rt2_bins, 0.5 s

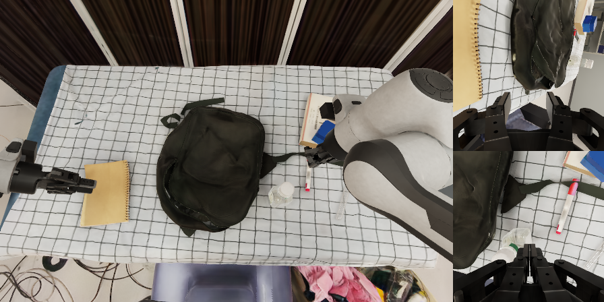R 508 -217 220, -3 20 -98, 14 -97 -20, 1. L 413 376 174, 3 -82 -57, 15 -56 81, 42. Camera 283 -15 835, 36 4 -93, 7 -100 -1

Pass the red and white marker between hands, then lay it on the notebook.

0 134 110 82 106 126 100 135 128 128 128 128 128 128 130
